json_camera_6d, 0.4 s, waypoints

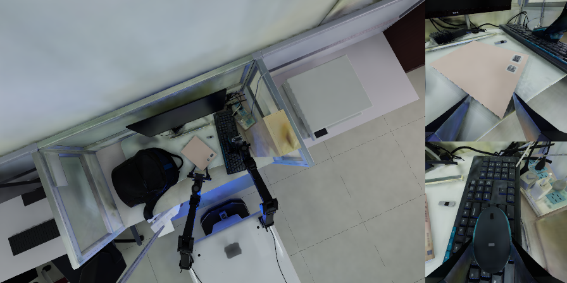R 152 8 1245, -33 -56 76, 93 -34 15, 59. L -83 188 1259, 13 -86 49, 99 13 -2, 79. Camera 1339, 0 -9 -100
{"right": {"position": [0.152, 0.008, 1.245], "rotation": [-0.175, -0.759, -0.627, 0.928, -0.340, 0.152], "gripper": 0.059}, "left": {"position": [-0.083, 0.188, 1.259], "rotation": [0.050, -0.492, -0.869, 0.991, 0.134, -0.019], "gripper": 0.079}}

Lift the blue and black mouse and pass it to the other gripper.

{"right": {"position": [0.151, 0.009, 1.247], "rotation": [-0.178, -0.763, -0.621, 0.927, -0.342, 0.155], "gripper": 0.040}, "left": {"position": [-0.088, 0.187, 1.259], "rotation": [0.048, -0.490, -0.870, 0.992, 0.122, -0.013], "gripper": 0.078}}
